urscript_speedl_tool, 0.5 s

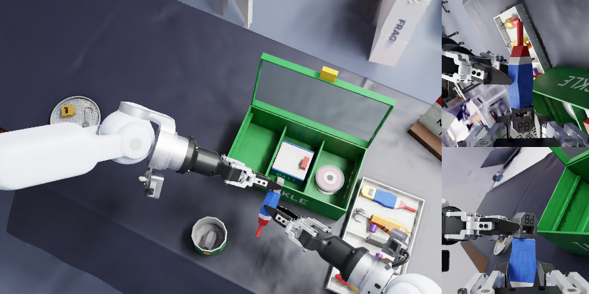R 100 887 239, -74 26 63, 52 81 27, 32. L 102 869 281, 91 36 -19, -22 83 52, 28. Camera 1026, 0 92 38, 100 0 0

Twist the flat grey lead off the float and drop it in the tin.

speedl(in_tool([0.000, -0.005, 0.000, -0.60, -0.03, -0.08]), a=5) # right
rq_move(199) # right
speedl(in_tool([0.001, -0.003, 0.000, -0.59, -0.01, 0.00]), a=5) # left
rq_move(212) # left
